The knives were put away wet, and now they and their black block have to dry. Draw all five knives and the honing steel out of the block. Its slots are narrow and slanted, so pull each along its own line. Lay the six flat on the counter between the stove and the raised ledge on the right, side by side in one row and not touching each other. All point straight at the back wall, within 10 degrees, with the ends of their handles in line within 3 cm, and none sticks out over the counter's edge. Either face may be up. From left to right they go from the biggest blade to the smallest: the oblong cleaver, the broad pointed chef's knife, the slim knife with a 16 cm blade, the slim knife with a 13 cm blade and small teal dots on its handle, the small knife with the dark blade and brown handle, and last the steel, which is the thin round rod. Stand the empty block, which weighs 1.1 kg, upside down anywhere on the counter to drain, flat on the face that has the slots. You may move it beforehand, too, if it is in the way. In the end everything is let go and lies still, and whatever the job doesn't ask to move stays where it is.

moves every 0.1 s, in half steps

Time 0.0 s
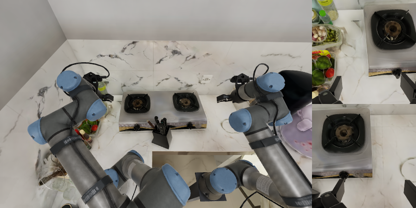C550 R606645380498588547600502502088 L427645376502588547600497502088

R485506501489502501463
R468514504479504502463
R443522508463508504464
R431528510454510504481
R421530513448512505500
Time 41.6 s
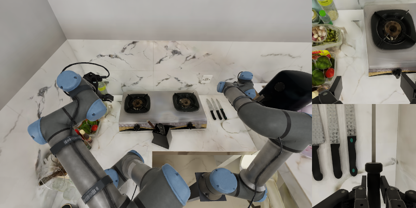C550 R671709428521598501598479500023 L427645376502588547600497502087

R570628537529488496490
R562628526521490498490
R560624518514494497490
R547598507
R536576503
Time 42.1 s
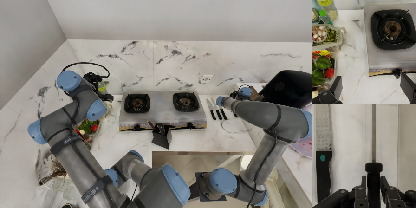C550 R686738434524596518597476502023 L427645376502588547600497502087

R518548499
R507538501
R500518500500498500514
R500510500500500500509
R500500500500500500509
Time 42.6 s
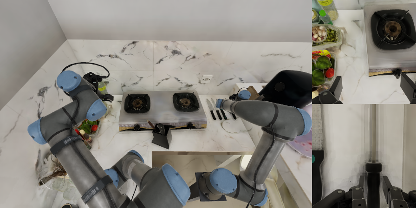C550 R687744434524596518597476502032 L427645376502588547600497502087

hold
hold
hold
hold
R491468500
R481436499
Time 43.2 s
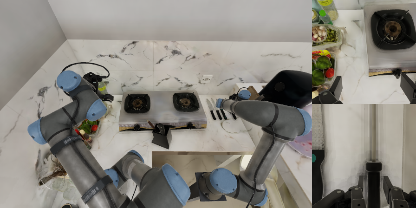C550 R687742433523596517597476502032 L427645376502588547600497502087

R456394494496502500500
R439378488491506500500
R418370474481512499500
R411376462475518500500
R398386455468522499500
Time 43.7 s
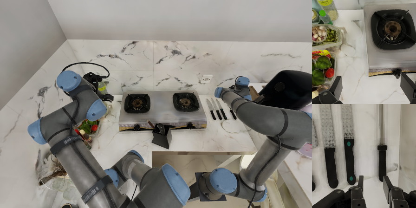C550 R670716427524597502597476498032 L427645376502588547600497502087

R393394453468522499500
R380408454465522498500
R374418452466522500500
R363434453466522500500
R359442453468522499500
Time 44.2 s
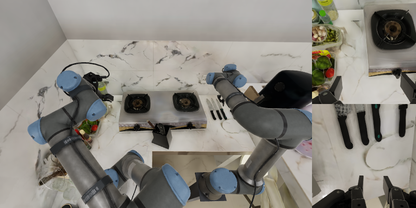C550 R642697416522593471596473488032 L427645376502588547600497502087

R354456456468522499500
R352468457468522499500
R350480458468520499500
R347484457468520499500
R348488459469520501500
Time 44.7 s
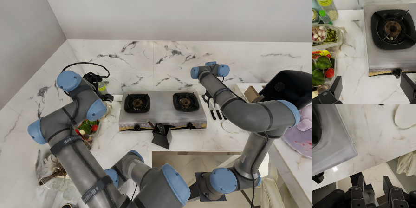C550 R608691405516581444593468480032 L427645376502588547600497502087

R347488457469522501500
R348486459468522499500
R347486460468520499500
R347486460468520499500
R346488458468520499500
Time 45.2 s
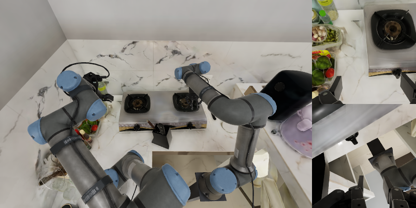C550 R573687396505564423589462473032 L427645376502588547600497502087

R347486457468522499500
R347486460468520499500
R347486460468520499500
R347488460468520499500
R347494460468522499500
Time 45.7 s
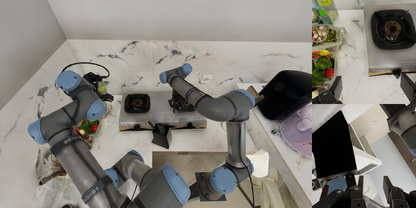C550 R538684386491542410584454470032 L427645376502588547600497502087

R347498464468522499500
R350510470468520499500
R352518475469520501500
R381524482475516500500
R407524487482512501500
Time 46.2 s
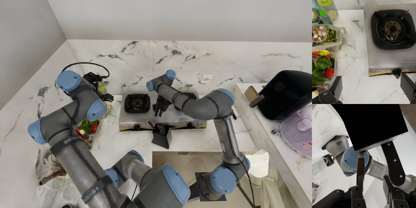C550 R506687380477520405579446469032 L427645376502588547600497502087

R453514493491506500500
R480506497
hold
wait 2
R496512475499500498500
R489524449497500495500
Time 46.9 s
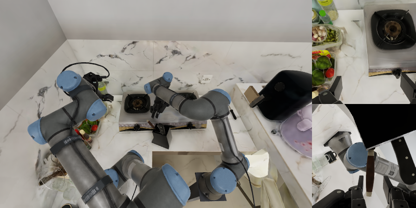C550 R502689378475517405578446470032 L427645376502588547600497502087

R485524433
R484514441
R486506449
R486504453
R491502471502500499469
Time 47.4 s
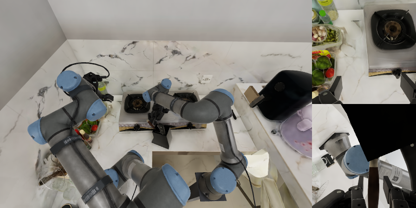C550 R498693365475517405577444470031 L427645376502588547600497502087

R495500487502500499469
R497498499500500500470
R499498498500500500483
R499498498500500500483
R500500500500500500483
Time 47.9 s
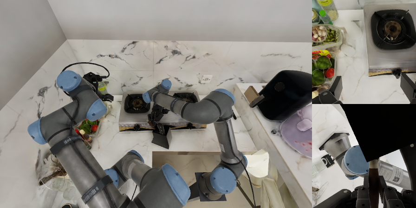C550 R498693364475517405577443470017 L427645376502588547600497502087

hold
hold
hold
hold
R485474506
R472446511
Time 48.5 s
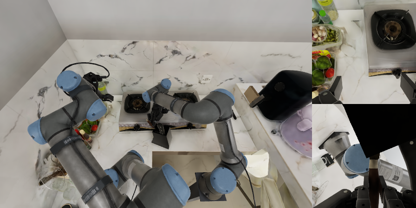C550 R497691364475517405577444470017 L427645376502588547600497502087

R458418516
R457410517
R458414516
R462422514
R480456509
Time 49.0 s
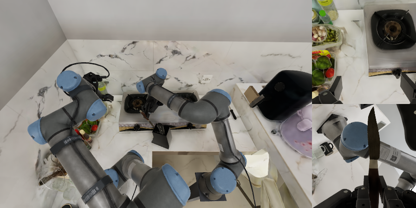C550 R488672368475517405577444470017 L427645376502588547600497502087

R491482505
hold
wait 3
R530500518507496501490
R559500534514492501490
R602500554524488503490
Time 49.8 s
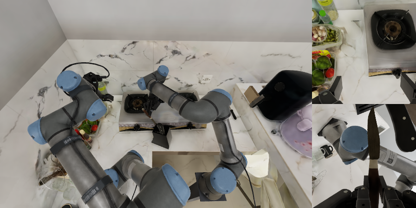C550 R494671372478522405578446470017 L427645376502588547600497502087

R623498559529486503490
R641502560531484504490
R645506554533484503490
R650512542534484504490
R651516537534484504490
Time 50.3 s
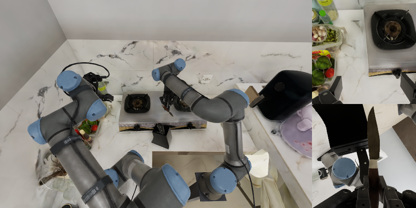C550 R523673384488543410583454467017 L427645376502588547600497502087

R652518529531484504490
R652518529531484504490
R653518527531484504490
R653520527532482505490
R653520527531484504490
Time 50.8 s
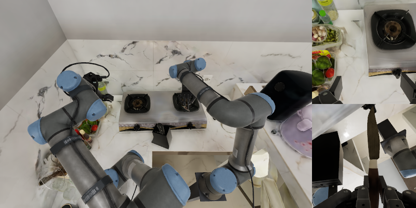C550 R561678391498566425589467469017 L427645376502588547600497502087

R653520527531484504490
R653518527531484504490
R651520528531482504490
R651520528533484503490
R651520528533484503490
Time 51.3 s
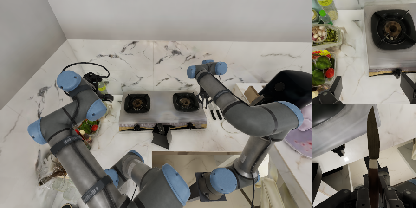C550 R596683398505583444593476473017 L427645376502588547600497502087

R653518527531484504490
R651520528531484504490
R650526530531484504490
R648532534533484503490
R643544539533482503490
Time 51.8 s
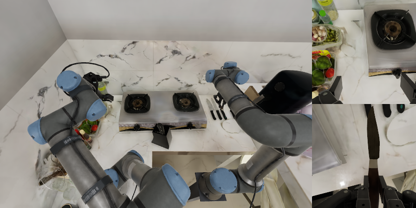C550 R631690406509594468597485481017 L427645376502588547600497502087

R638552541534482504490
R629566546534482504490
R623576552534482504490
R610592557536482503490
R602600559536480503490
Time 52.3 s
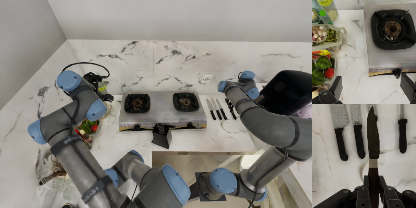C550 R660707418508600498599492492017 L427645376502588547600497502087

R586612563534482504490
R575618564534482504490
R560626552527486504490
R550630539519490501490
R534610520507496501490
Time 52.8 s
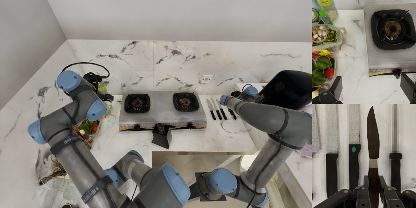C550 R675734430505598520600495502017 L427645376502588547600497502087

R523588508
R509556500
R504544498
R499520498500500500514
R499508498500498500509
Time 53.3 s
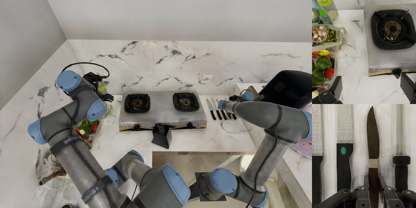C550 R677746431505598521600495502021 L427645376502588547600497502087

R499500498500498500509
hold
hold
hold
R497468499
R496436500
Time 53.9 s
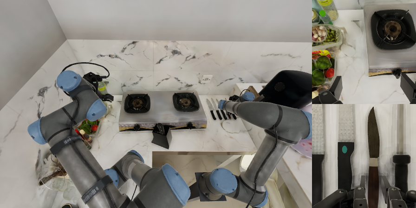C550 R677743430505598520600495503026 L427645376502588547600497502087

R477394494496502500523
R459378491491504500523
R432372475479508502521
R422378465470510503508
R406388455461512503500
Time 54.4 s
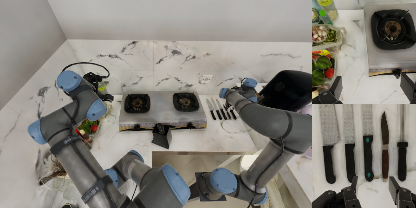C550 R664717424504600505600497498048 L427645376502588547600497502087

R401394451461512503500
R390408448459514504500
R385416446461514503500
R376430446459514504500
R371438447461512503500
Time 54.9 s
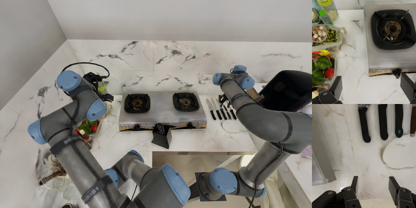C550 R638697412499596472599497488048 L427645376502588547600497502087

R366452445462512505500
R363464444461512503500
R360474443462512505500
R360480446461512503500
R360484446463512504500
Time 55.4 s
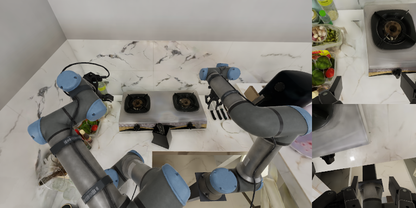C550 R607690399492582444598495480048 L427645376502588547600497502087

R358484447462512502500
R357484445463512504500
R357484445461512503500
R359484444462512505500
R360484446461512503500
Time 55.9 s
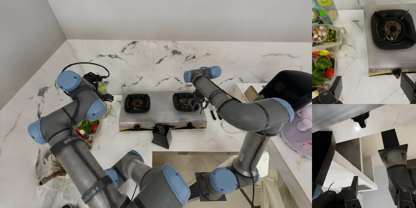C550 R574686386484562423596491472048 L427645376502588547600497502087

R358484447463512504500
R357486445461512503500
R357492450462512505500
R358500451461512503500
R360512459462512502500
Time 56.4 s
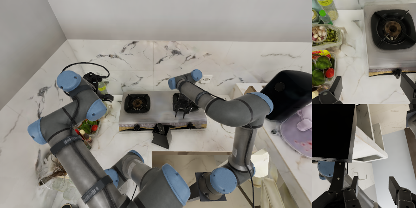C550 R541684374474535410593484467048 L427645376502588547600497502087

R361520466462512502500
R388524478470510503500
R414522487477508503500
R457512496489504501500
R481506499
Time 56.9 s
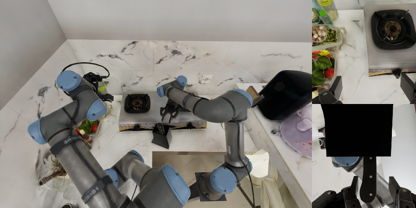C550 R521688370467517407591479464048 L427645376502588547600497502087

hold
hold
hold
R488510470
R476518443
R472520427
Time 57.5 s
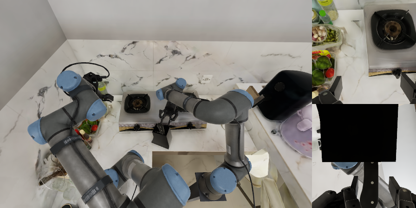C550 R519690365467517407591479464048 L427645376502588547600497502087

R475516436
R481512444
R481508449
R490502469500500500460
R495500487500500500460
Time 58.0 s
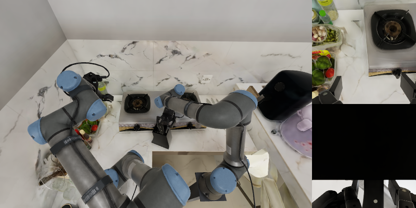C550 R515693353467517407591479464047 L427645376502588547600497502087

R500500500500500500460
R500500500500500500468
R500500500500500500468
R500500500500500500468
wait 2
R494468501
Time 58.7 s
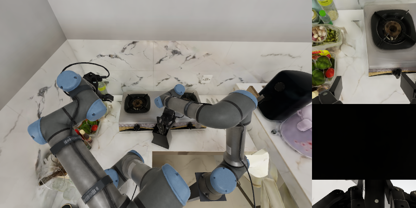C550 R515692353467517407591479464033 L427645376502588547600497502087

R488436504
R480400506
R479392507
R475386509
R476388511
